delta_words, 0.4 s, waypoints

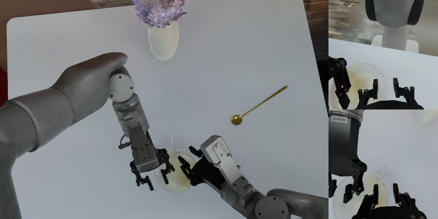R 59 946 127, -58 59 55, 73 10 67, 28. L -16 952 74, 32 60 -73, -92 2 -38, 30. Camera 1010, 0 97 25, 100 0 0

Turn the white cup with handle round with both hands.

R down 3 near 1 tipaway 0 close 28 L right 1 down 1 tipaway 0 close 30
